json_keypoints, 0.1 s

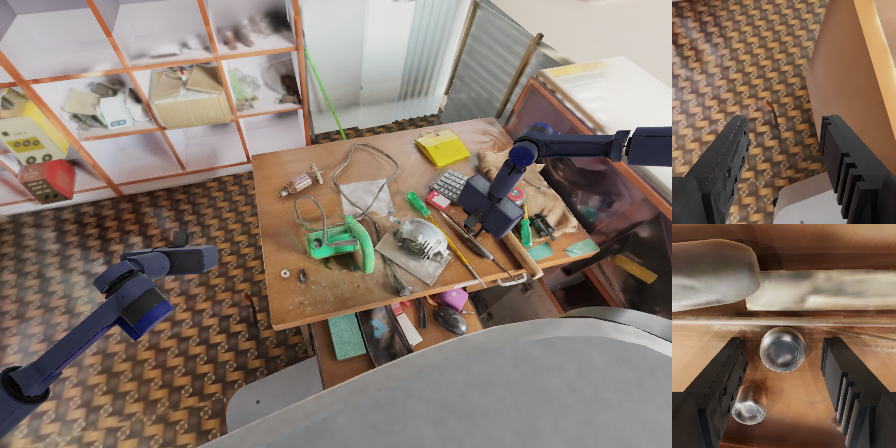R 351 -572 14, 0 0 -100, 98 19 0, 33. L 493 138 112, 55 -18 -82, -31 -95 0, 31. Base. Head -22 56. Camera 43 -29 765, 52 -21 -83, -38 -93 0
{"right": {"points": [350.4, -572.6, 133.6, 324.7, -577.3, 13.5, 376.9, -566.9, 13.8]}, "left": {"points": [427.4, 159.7, 210.4, 484.9, 114.3, 112.0, 500.8, 162.5, 112.2]}, "base": [0.0, 0.0, 0.000], "head": [-0.384, 0.979]}

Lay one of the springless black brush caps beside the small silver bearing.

{"right": {"points": [349.7, -572.9, 134.0, 340.4, -574.3, 14.0, 360.0, -570.4, 14.1]}, "left": {"points": [427.2, 159.8, 210.3, 484.8, 114.4, 112.0, 500.8, 162.8, 112.2]}, "head": [-0.384, 0.977]}
